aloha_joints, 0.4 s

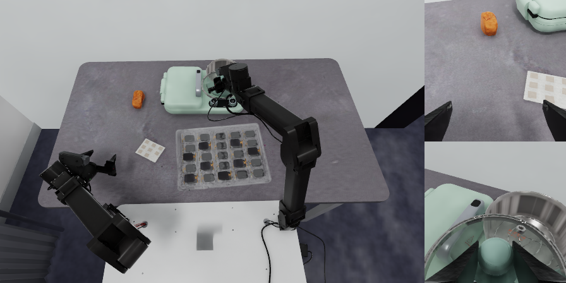R joints 24 111 88 -3 0 -1, 534 -75 206, 81 36 -47, 40 -92 0, 32. L joints 52 43 21 -24 53 42, 230 367 135, 86 -19 -47, -22 -98 -1, 88. Camera -145 -11 916, 48 -3 -88, -3 -100 2
[0.904, 0.755, 0.358, -0.426, 0.931, 0.728, 1.00, 0.417, 1.943, 1.536, -0.056, -0.002, -0.014, 0.37]

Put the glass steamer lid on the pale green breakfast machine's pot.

[0.904, 0.755, 0.358, -0.426, 0.931, 0.728, 1.00, 0.385, 1.955, 1.580, -0.060, 0.027, 0.003, 0.00]
